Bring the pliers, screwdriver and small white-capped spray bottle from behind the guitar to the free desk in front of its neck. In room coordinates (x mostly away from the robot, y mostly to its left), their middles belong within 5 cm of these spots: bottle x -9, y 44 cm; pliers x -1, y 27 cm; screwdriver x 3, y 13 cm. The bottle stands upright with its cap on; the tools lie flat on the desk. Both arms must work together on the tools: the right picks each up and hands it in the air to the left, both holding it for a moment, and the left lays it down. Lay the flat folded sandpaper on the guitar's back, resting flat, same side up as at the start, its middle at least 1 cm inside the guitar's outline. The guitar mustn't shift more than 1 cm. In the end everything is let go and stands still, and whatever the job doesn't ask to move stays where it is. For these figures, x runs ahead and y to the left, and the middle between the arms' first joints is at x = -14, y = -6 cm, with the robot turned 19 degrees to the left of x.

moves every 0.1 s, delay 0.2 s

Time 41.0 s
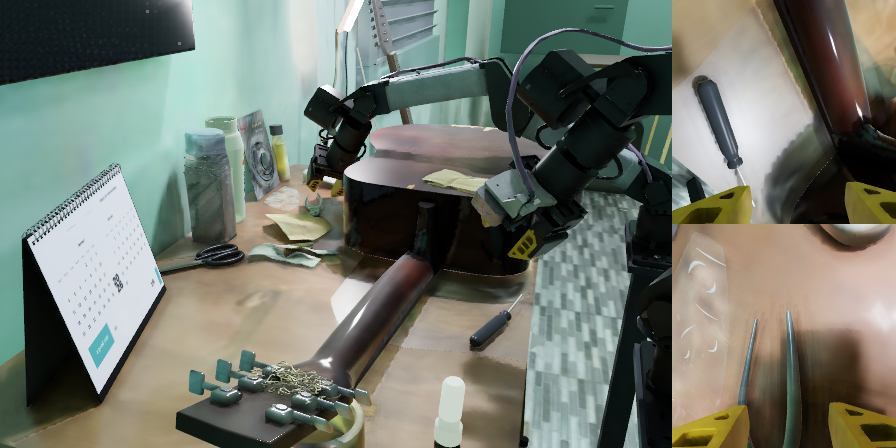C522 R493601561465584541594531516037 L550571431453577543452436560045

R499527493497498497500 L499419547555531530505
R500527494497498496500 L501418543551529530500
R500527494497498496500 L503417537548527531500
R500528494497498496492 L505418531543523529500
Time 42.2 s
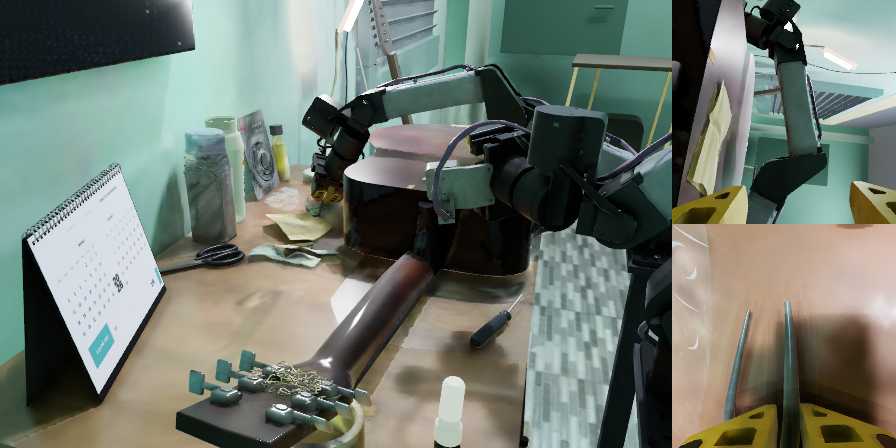C522 R492605561466585540594530516010 L545551454474494596484402489049

R502506498499500498495 L516454497514504520500
R503506499 L515461496511503517500
R503506499 L513467496509503515500
R503506499 L512470496508503514500
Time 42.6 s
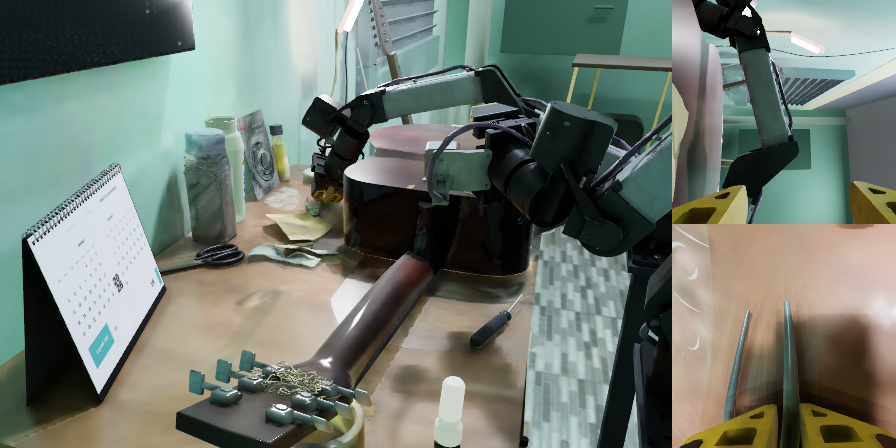C522 R492605561466585540594530516010 L546544455477483596492402481049

R503505499 L512472497507503514500
R503505499 L510474497506502512500
R503505499 L508478497505501510500
R503505498 L505482498505501508500
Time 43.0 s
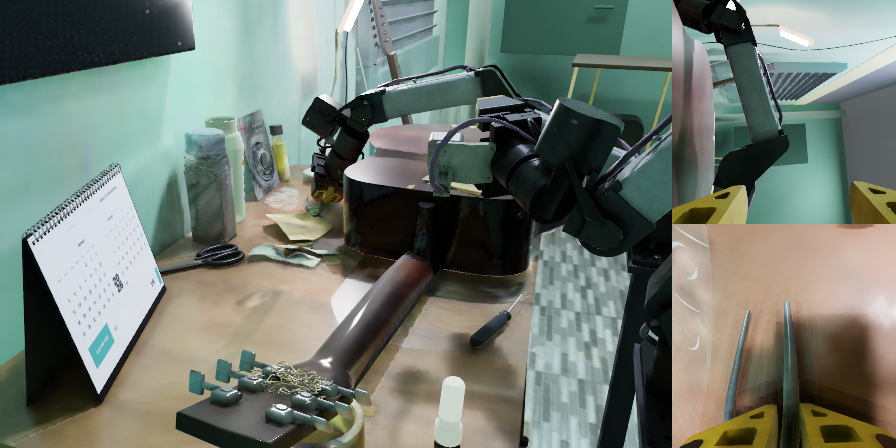C522 R492605561466585540594530516010 L547542455480479596496403478049

R503505499 L503488499503500506500
R503505499 L500493500502500503500
R503505499 L499496500
R502505499 L498497501
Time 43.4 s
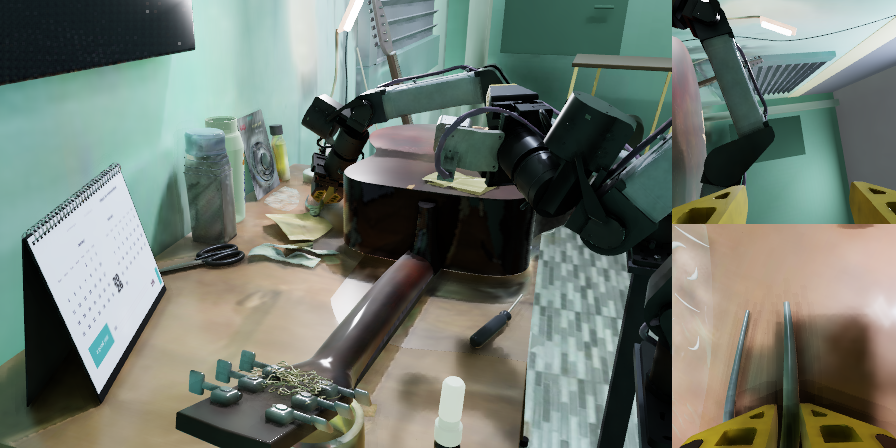C522 R492605561466585540594530516010 L549538454482474595503403474049

R502505499 L498500501
R502505499 L498502501
R502505499 L499502500
R502505499
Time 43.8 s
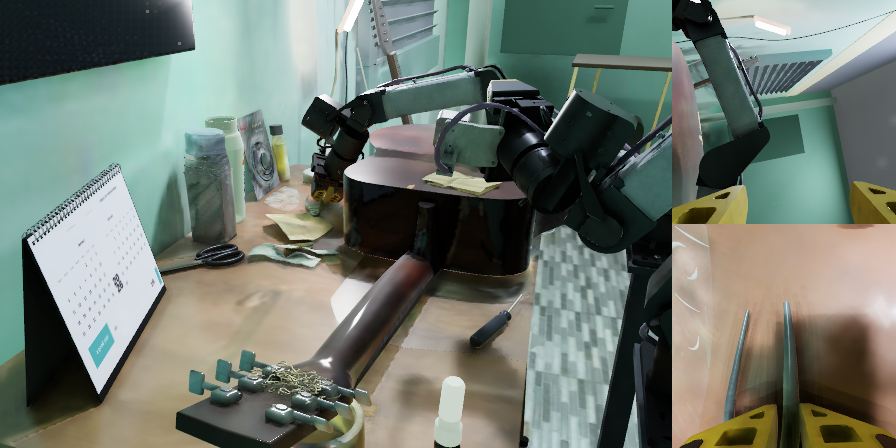C522 R492605561466585540594530516010 L549537454483473595504404474049

R502504499
R502500498500500499491
R501496497501500499491
R500486495503500500491
R498475493504499502491
R496463489504498503491
R494451484504497505491
R492438478502496508491
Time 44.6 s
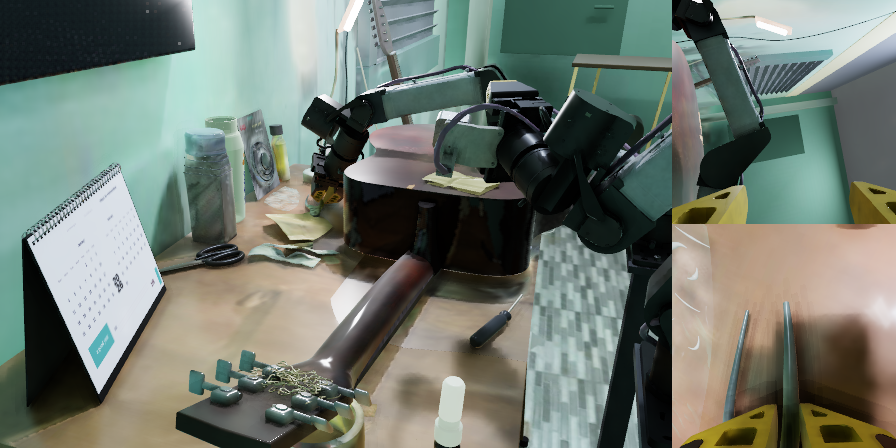C522 R492605560466585540594530516010 L549537454483473595504404474049

R489424475501494512491
R486410473498492516491
R482395475496491521491
R483382471492487525491
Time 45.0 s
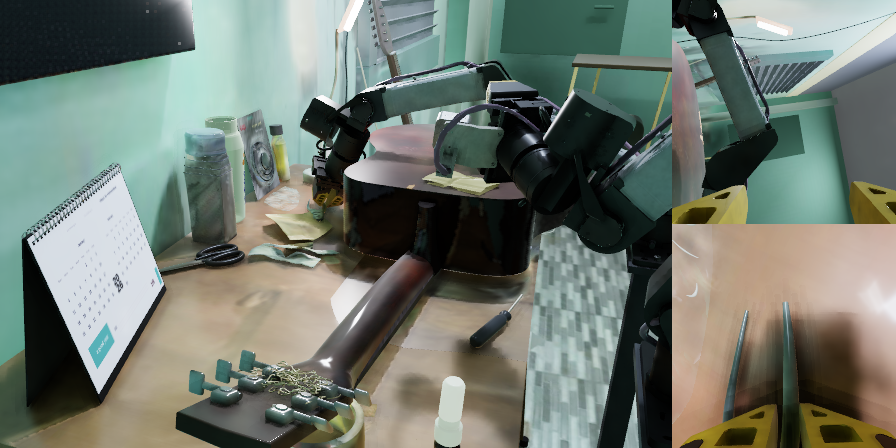C522 R494604551468588535594526520010 L549537454483474595503404474049

R486375465488484527491
R493372456483478527491
R499373449479474527491
R508380441476468527491
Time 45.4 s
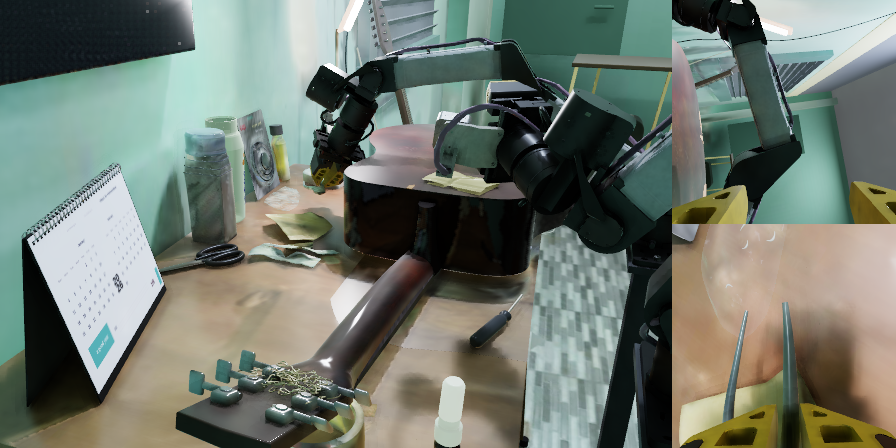C522 R492585541454587516587541526010 L549537454483474595503404474049

R515384438474465527491
R521387435473463530491
R525390431473461533491
R529397427473461537491
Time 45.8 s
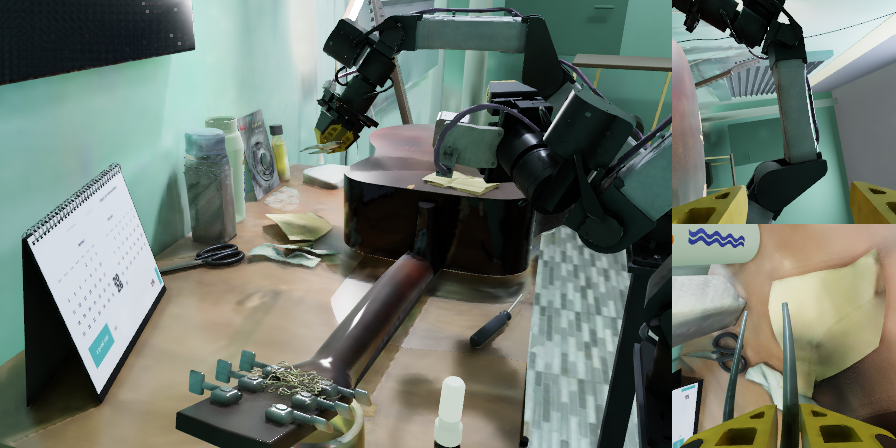C522 R495565524444579477572561533010 L549537454483474595503404474049

R528398426473462542491
R528404430475465546491
R526405434477469549491
R526412441481474547491
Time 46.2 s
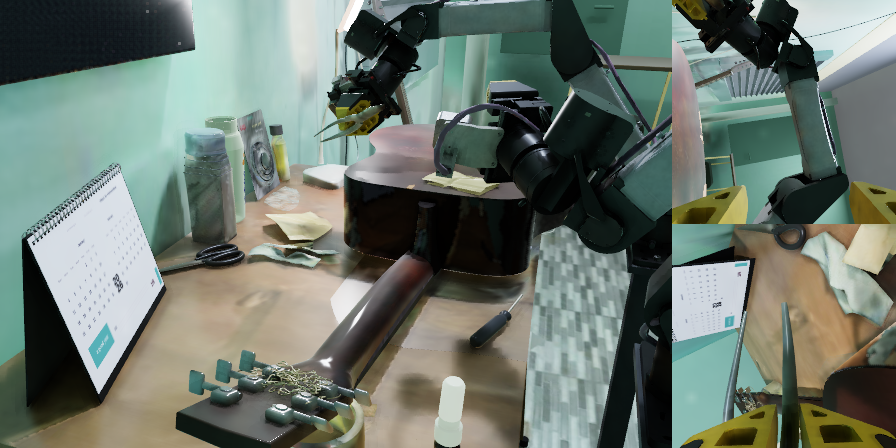C522 R505555504445555437552582526010 L549537454483474595503404474049

R526416445484477545491
R526421452488482542491
R527425458490485540491
R527430462492488538491
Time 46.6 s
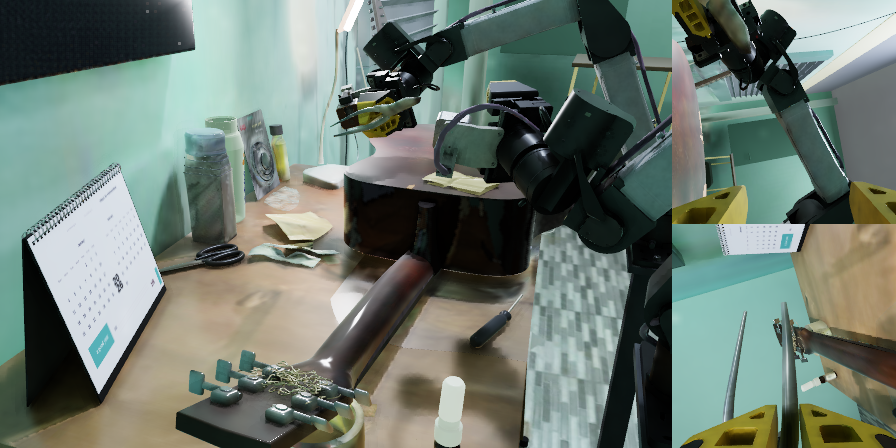C522 R512550487449526418529595513010 L549537454483474595503404474049

R528433464493489537491
R529437466494491536491
R531440467494492536491
R531442470494494536491
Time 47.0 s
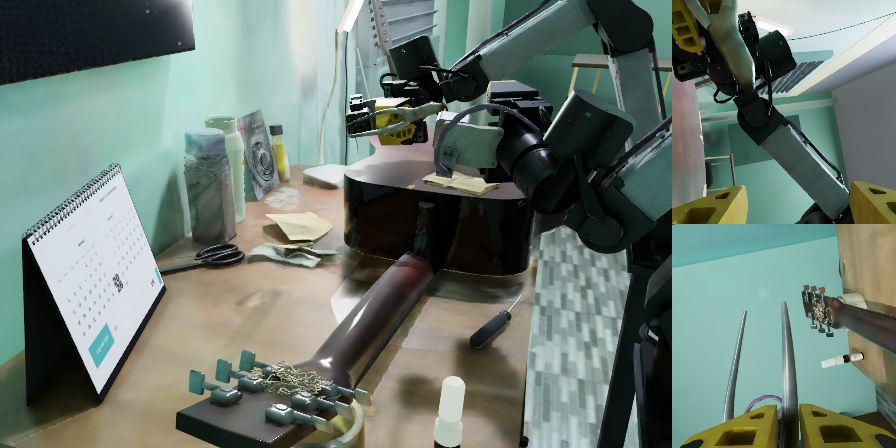C522 R518550476454510412515599503010 L549537454483474595503404474049

R531444472494495536491
R526447480495497533491
R521453486496498530491
R515458494497500524491
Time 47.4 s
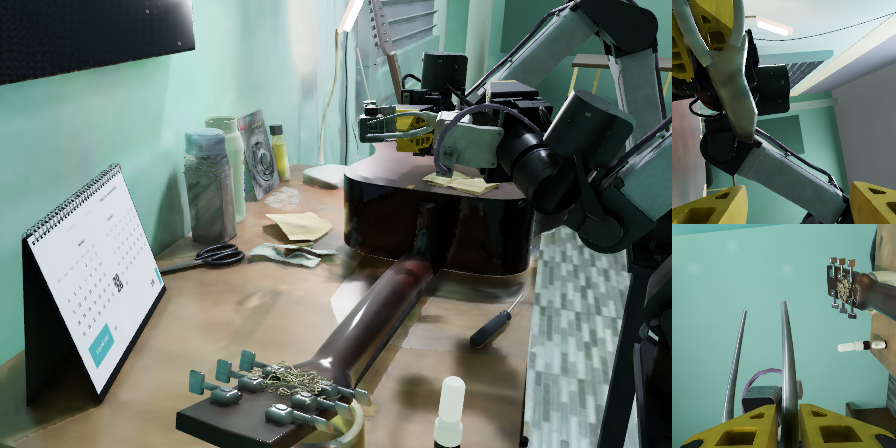C522 R525547466460496408500600496010 L549537454483474595503404474049

R511460498498501521491
R509461499499502518491
R508463500499502517491
R508466500499502515491
